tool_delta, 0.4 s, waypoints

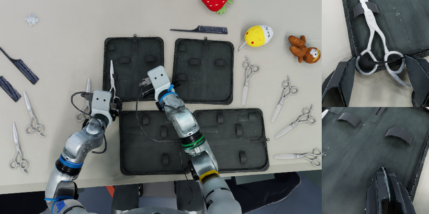R -11 830 260, -38 59 71, 88 0 48, 0. L -143 831 187, 15 67 72, 98 -1 -19, 56. Camera 845, 2 98 19, 100 -2 0

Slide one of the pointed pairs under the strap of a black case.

R496500500501498500500 L513496516506500498459
